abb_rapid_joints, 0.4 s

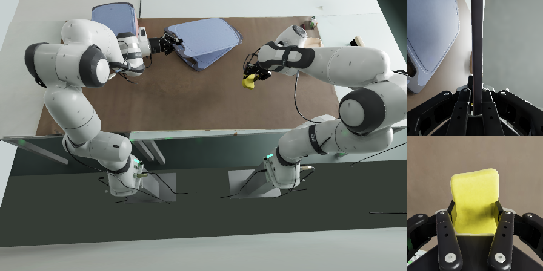R joints 24 -23 -10 -158 25 141 5, 378 -250 98, 6 37 -93, -15 -92 -37, 51. L joints -17 10 0 -129 -108 118 49, 570 97 163, 31 -93 -19, 9 -17 98, 9. Camera -289 23 1041, 36 -2 -93, -4 -100 1
T_ROB_R: MoveAbsJ [24.0,-23.4,-10.4,-157.6,25.3,141.3,5.4], vmax, fine, tool0;
T_ROB_R: g_MoveTo 51.2;
T_ROB_L: MoveAbsJ [-16.5,9.6,0.0,-129.4,-107.7,118.0,49.4], vmax, fine, tool0;
T_ROB_L: g_MoveTo 8.7;

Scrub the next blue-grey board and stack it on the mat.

T_ROB_R: MoveAbsJ [23.0,-24.9,-10.0,-157.9,24.0,139.9,5.9], vmax, fine, tool0;
T_ROB_R: g_MoveTo 11.5;
T_ROB_L: MoveAbsJ [-21.7,20.8,-3.9,-121.5,-132.0,125.6,63.3], vmax, fine, tool0;
T_ROB_L: g_MoveTo 0.0;
